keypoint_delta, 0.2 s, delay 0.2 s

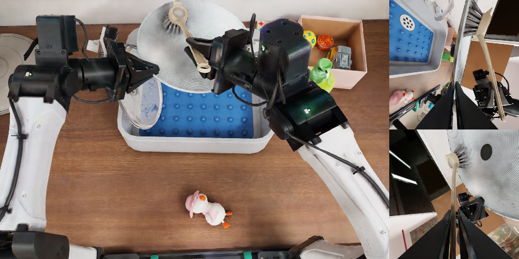R -2 484 347, -77 24 59, -14 84 -53, 14. L -80 559 343, 85 41 34, 35 -91 24, 3. Camera 894, 1 93 36, 100 -1 0

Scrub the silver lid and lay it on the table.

R493484408489524478496501491 L500500500498505500501497502
